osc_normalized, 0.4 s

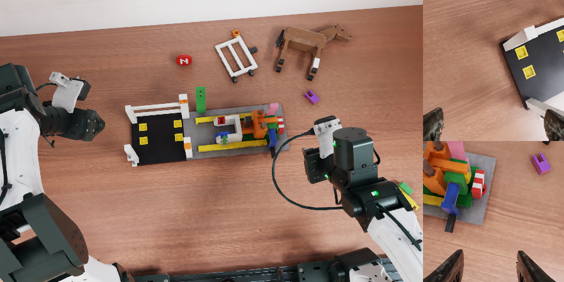R 279 -205 146, 64 8 -77, 20 -98 6, 39. L 382 314 159, 33 -33 -88, -36 -91 20, 72. Camera 49 61 910, 33 -4 -94, -8 -100 1

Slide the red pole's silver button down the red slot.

[-0.275, -0.223, 0.070, 0.105, 0.062, 0.208, 0.18, 0.310, -0.183, -0.095, 0.112, 0.021, 0.102, -0.48]
